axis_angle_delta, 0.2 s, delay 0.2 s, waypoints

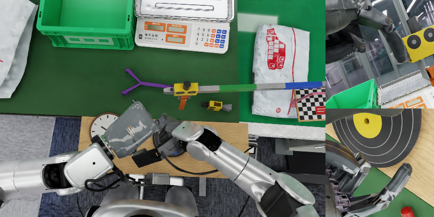R 279 11 48, -35 4 -94, 83 47 -29, 51, tips 73 124 118, 69 155 133, 26 100 80, 22 99 84, 8 124 87. L 297 9 280, 54 -28 -79, -52 62 -58, 66, tips 47 -114 133, 25 -156 151, -11 -109 87, -17 -112 85, -26 -133 88. Camera 209 -22 908, 20 2 -98, 9 -100 0

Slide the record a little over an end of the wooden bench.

right position: 0.6 0.5 -1.2; rotation: -0.43 -0.34 0.84 0.2; gripper: 5.6; thumb: 0.0 0.1 0.0; index: 0.0 0.0 0.0; ring: 0.0 0.0 0.0
left position: 0.0 0.0 0.0; rotation: 0.23 -0.97 0.06 0.4; gripper: 7.0; thumb: 0.0 0.0 0.0; index: 0.0 0.1 0.0
